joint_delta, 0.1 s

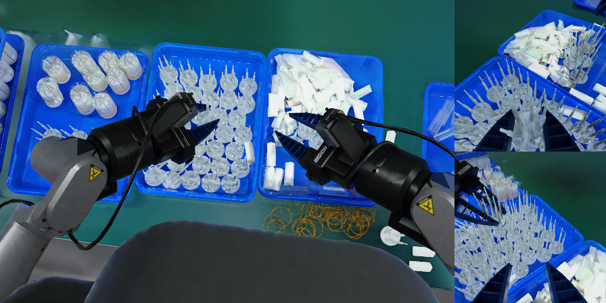R joints -4 -52 27 -113 96 -30 39, 354 -86 174, 45 76 -48, 86 -51 0, 36. L joints 4 25 -16 -112 -126 -44 -46, 368 60 130, 54 -66 -53, -77 -63 0, 27. Camera 128 -7 931, 22 3 -98, 13 -99 0

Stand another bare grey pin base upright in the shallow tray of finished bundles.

R524483433627271429247506 L574546538464555533527486
